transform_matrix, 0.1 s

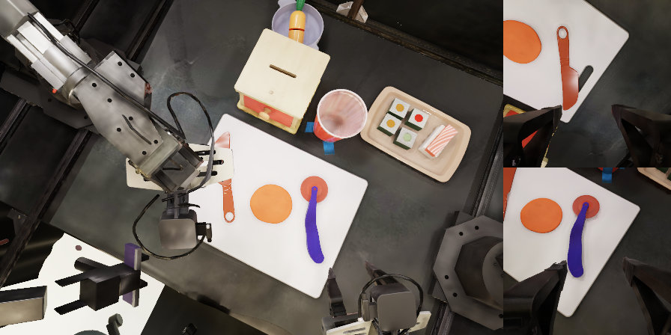R -123 -190 138, 60 43 -67, 58 -81 0, 57. L -86 127 161, 6 5 -100, -51 86 1, 56. Camera -137 -9 707, 18 8 -98, 43 -90 0
right matrix: 0.543 0.583 0.605 -0.123 0.389 -0.813 0.434 -0.190 0.744 0.000 -0.668 0.138; gripper: 0.057
left matrix: -0.855 -0.514 0.063 -0.086 -0.512 0.858 0.046 0.127 -0.078 0.007 -0.997 0.161; gripper: 0.056

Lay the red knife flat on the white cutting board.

done
